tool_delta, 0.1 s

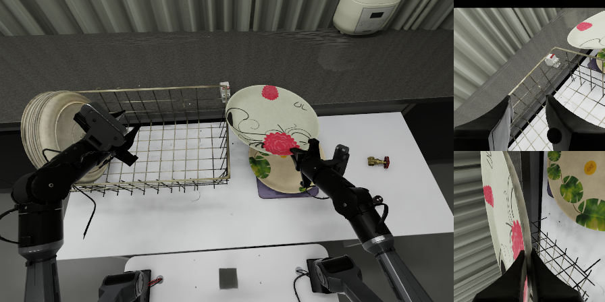R 195 611 322, -33 50 80, 1 85 -52, 3. L -227 449 314, 33 38 86, 70 52 -50, 38. Camera 865, 0 88 47, 100 0 0

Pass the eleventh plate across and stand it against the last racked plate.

R475441499514492494498 L498510511503498512507
